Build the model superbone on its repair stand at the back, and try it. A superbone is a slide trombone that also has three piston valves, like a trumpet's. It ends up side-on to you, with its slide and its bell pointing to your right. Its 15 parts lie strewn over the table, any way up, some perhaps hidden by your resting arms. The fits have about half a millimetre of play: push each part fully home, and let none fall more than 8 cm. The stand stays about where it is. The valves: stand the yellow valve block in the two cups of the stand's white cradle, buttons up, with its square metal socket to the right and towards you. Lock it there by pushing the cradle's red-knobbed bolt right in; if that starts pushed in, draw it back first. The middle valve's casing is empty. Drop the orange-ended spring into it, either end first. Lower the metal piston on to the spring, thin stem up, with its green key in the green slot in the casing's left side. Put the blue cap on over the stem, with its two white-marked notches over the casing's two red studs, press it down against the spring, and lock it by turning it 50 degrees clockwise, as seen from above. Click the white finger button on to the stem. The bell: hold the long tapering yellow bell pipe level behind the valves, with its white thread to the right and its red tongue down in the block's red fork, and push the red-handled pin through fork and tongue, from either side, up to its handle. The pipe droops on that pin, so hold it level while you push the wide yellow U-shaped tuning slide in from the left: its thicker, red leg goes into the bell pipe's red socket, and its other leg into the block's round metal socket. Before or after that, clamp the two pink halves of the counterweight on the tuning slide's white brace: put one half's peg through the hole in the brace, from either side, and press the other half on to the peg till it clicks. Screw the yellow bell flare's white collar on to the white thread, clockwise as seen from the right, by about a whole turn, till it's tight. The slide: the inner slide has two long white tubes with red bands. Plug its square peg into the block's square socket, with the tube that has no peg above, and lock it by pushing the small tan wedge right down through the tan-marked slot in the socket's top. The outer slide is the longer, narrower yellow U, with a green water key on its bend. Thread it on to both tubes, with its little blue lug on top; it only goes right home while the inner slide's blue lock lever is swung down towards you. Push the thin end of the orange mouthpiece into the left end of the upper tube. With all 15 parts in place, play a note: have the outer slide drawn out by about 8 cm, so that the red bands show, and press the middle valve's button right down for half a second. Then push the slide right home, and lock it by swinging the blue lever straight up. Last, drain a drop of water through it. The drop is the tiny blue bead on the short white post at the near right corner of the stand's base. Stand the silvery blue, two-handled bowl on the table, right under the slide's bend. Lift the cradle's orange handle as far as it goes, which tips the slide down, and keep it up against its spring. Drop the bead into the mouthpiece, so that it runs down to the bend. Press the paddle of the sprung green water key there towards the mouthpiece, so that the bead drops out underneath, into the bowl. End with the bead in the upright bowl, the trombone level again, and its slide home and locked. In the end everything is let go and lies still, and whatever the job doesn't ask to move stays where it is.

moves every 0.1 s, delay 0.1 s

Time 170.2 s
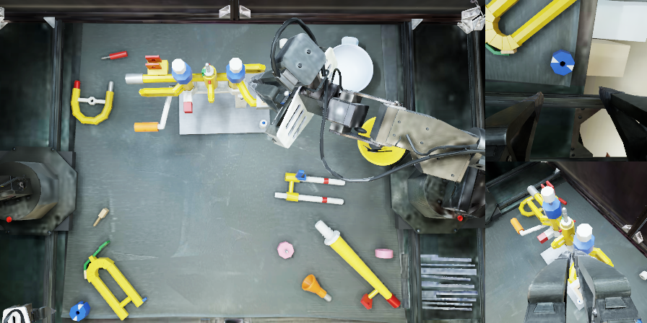C586 R508638292428552546554501584000 L404693181512599499514498401062

L500511504
L500512505
L501513505
L501512506
L501509506
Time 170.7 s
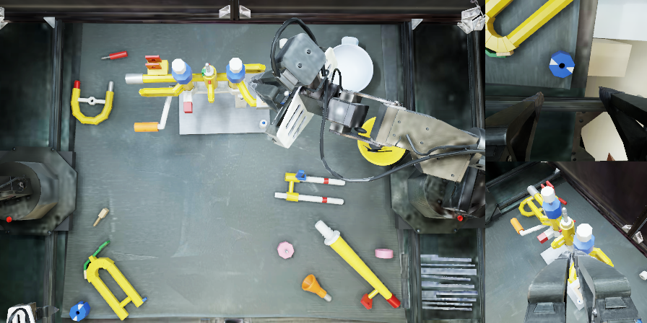C586 R508638292428552546554501584000 L404695181512599499513498401062

L501507505
L501507506
L501507506
L500506505
L501506506
L501505505
L501506506
L501506505
L501506505
L501505506
L501505506
L501505506
L500505506
L501505506
L500504504
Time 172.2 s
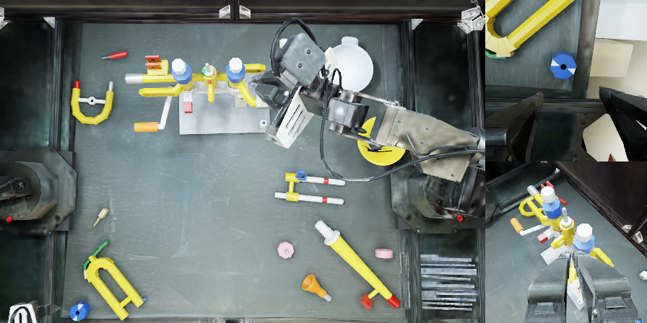C586 R508638292428552546554501584000 L405696181512599500513498401062

L500504503
L500504503
L500504503
L501504504
L501504504
L500503503
L500502502
L500502502
L500502502
L503512502501497500500
L505521503502494501500
L504517502502495501500
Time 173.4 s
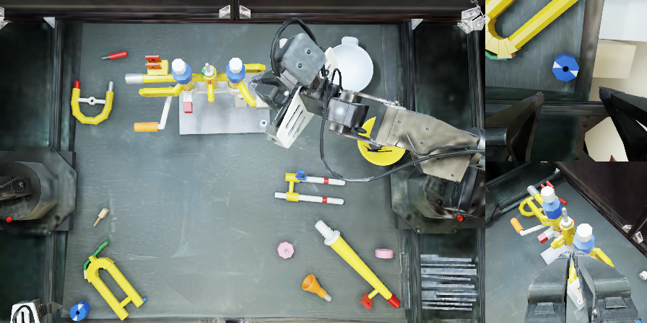C586 R508638292428552546554501584000 L405699182512599502515500401062

L504516502502496501500
L502516502501496501500
L502515503501497501500
L502514503
L501512502
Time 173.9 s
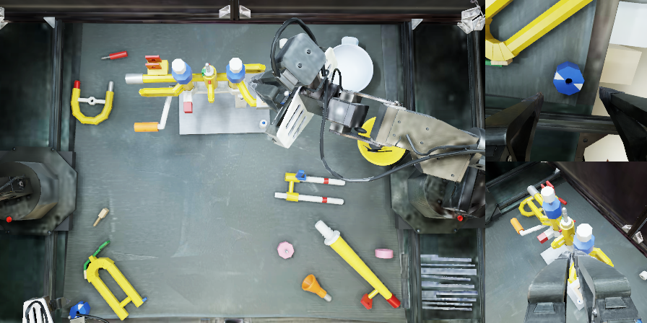C586 R508638292428552546554501584000 L407705182511599504519502402062

L501511502
L501507502
L501507502
L501508502
L500509502
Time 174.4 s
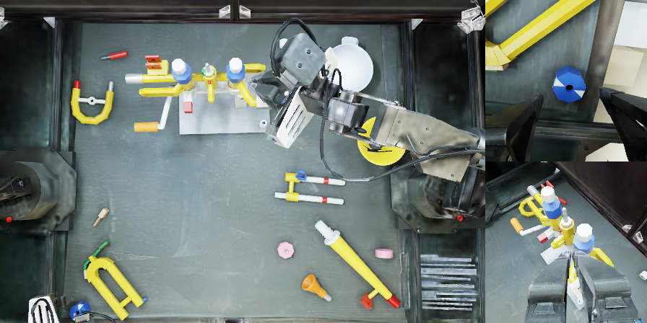C586 R508638292428552546554501584000 L407709182511599504519502402062

L501507502
L500505502
L500503502
L500502502
hold
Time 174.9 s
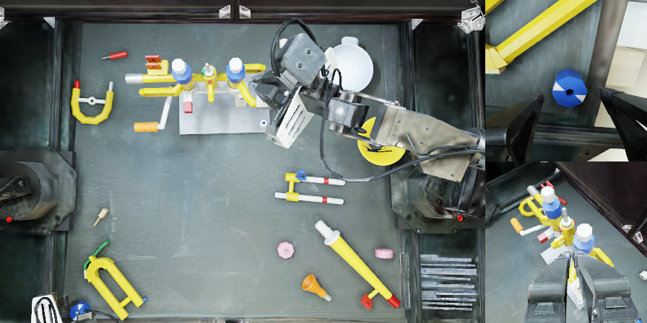C586 R508638292428552546554501584000 L407710182511599504519502402062

L499501502500499500460
L500501501500499500460
L500500501500499500460
L500500500500499500465
L500500500500500500465
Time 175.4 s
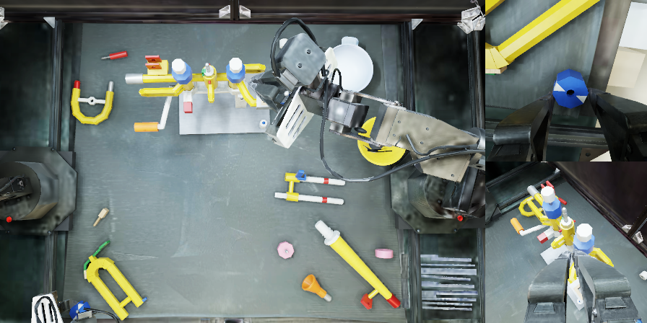C586 R508638292428552546554501584000 L407710182510599504520502402036

L500500501500500500465
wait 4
L500489500
L500478501
L499469505
L498464506
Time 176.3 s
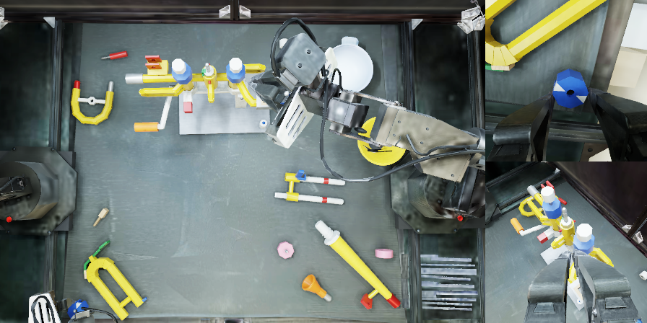C586 R508638292428552546554501584000 L407706185510599505520503402036

L500460516498499500490
L501457524499498500490
L505456535499497500490
L507457541
L511457545500497500490
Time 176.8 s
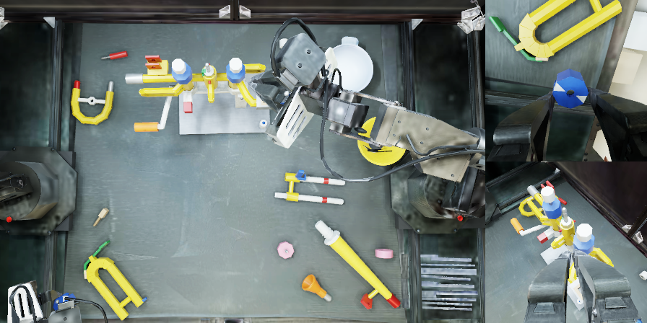C586 R508638292428552546554501584000 L408688196511599504523501403036

L512458546501497500490
L514460547501496501490
L516461546500497501490
L519460544499496500490
L521459543499496500490
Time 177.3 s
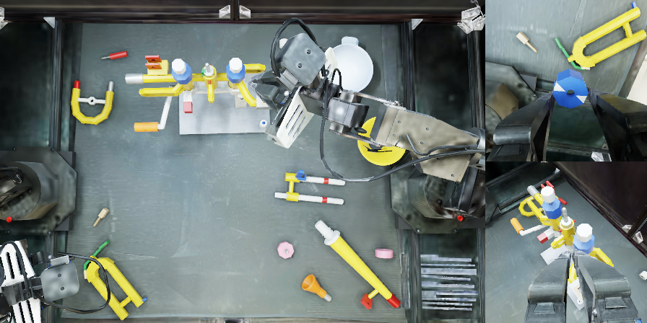C586 R508638292428552546554501584000 L413672216510599506527503404036

L523461544500496500490
L525461544499496500490
L524466538499497499490
L523471532499497499490
L522475528499498499490
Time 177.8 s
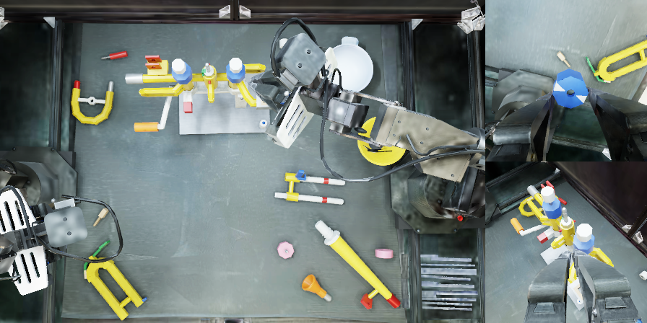C586 R508638292428552546554501584000 L422658236510599506532503405036

L515483517
L516484517500498500490
L520482520
L525480527500498500490
L518485518
